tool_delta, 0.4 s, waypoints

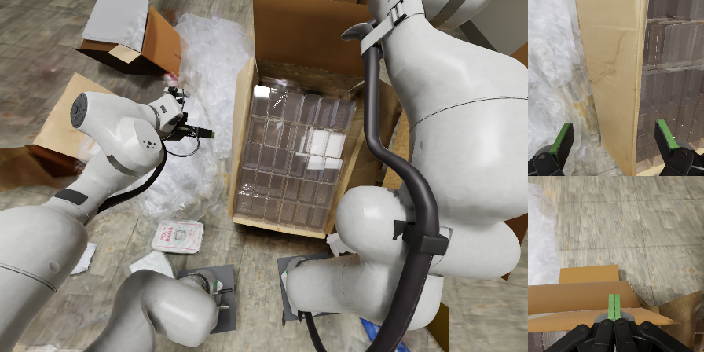R 368 234 652, 15 67 72, 98 -2 -18, 0. L -185 539 418, 42 77 47, 90 -29 -34, 90. Camera 1110, 6 90 43, 100 -6 0

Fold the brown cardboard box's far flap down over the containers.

R371494473504500500500 L500500500500500500501
